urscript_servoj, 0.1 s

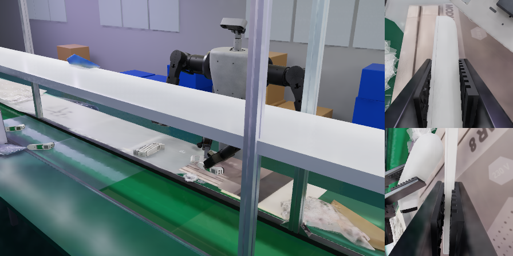R joints -67 93 20 -109 -9 81 121, 350 75 62, 61 43 -67, -45 -50 -73, 4. L joints -111 -61 147 -113 -61 60 38, 416 139 51, -5 -73 -68, -100 7 1, 18. Camera 1703 1194 864, -70 -63 -34, -67 74 0
servoj([-1.1768, 1.6309, 0.3417, -1.8992, -0.1633, 1.4223, 2.1067]) # right
rq_move(241) # right
servoj([-1.9436, -1.0604, 2.5690, -1.9750, -1.0727, 1.0388, 0.6688]) # left
rq_move(198) # left

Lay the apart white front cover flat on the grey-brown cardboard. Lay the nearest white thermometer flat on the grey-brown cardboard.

servoj([-1.1747, 1.6253, 0.3061, -1.8782, -0.1987, 1.3857, 2.1698]) # right
rq_move(255) # right
servoj([-1.9266, -1.0634, 2.5595, -1.9670, -1.0767, 1.0280, 0.6951]) # left
rq_move(255) # left
